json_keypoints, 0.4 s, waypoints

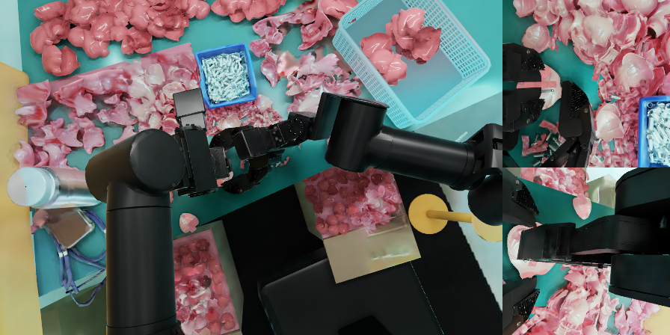R 535 208 14, 3 80 -60, 100 -4 0, 65. L 534 212 40, 2 -1 -100, -21 -98 0, 8. Camera 452 155 752, 8 -3 -100, -40 -91 0
{"right": {"points": [531.3, 112.3, 85.8, 492.2, 209.7, 13.8, 577.1, 206.5, 13.6]}, "left": {"points": [532.1, 213.4, 160.3, 531.6, 198.8, 40.4, 537.3, 226.1, 40.3]}}

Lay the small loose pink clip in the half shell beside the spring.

{"right": {"points": [531.2, 112.4, 86.1, 497.3, 209.6, 14.0, 571.7, 206.9, 13.9]}, "left": {"points": [532.1, 214.2, 158.7, 530.2, 191.5, 39.0, 538.9, 233.4, 38.5]}}
